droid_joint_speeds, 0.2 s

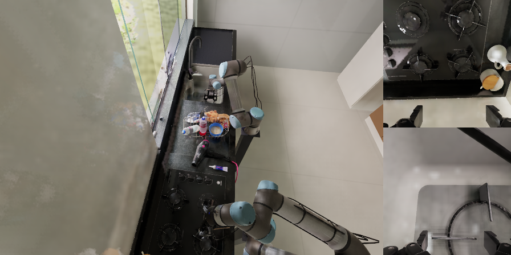R joints 24 -35 94 -131 -82 23, 382 -842 53, 0 34 -94, 100 0 0, 81. L joints 72 -127 112 -104 -82 -15, 372 455 682, 49 -2 -87, 3 100 -1, 88. Camera 383 614 1640, 8 -57 -82, -99 -14 0

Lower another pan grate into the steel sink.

[0.00, -0.03, 0.00, 0.04, 0.00, 0.00, 0.08, 0.00, 0.00, 0.00, 0.00, 0.00, 0.00, 0.00]
